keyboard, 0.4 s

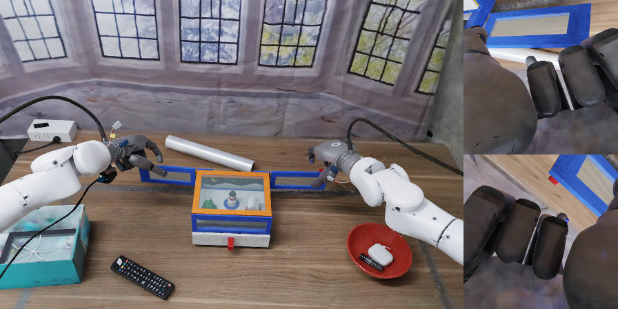R 255 770 742, 0 96 27, -3 27 -96, 59, tips -56 -126 238, -53 -201 238, -17 -140 136, 2 -141 135, 18 -144 125. L -171 754 734, 46 89 -1, -32 17 93, 54, tips -66 133 229, -64 197 229, -28 144 137, -6 148 132, 11 151 128. Camera 918, 2 69 72, 100 -3 0

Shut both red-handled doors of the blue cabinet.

R> x1 L> a9 f6 w8 i8 e8 j11 z3
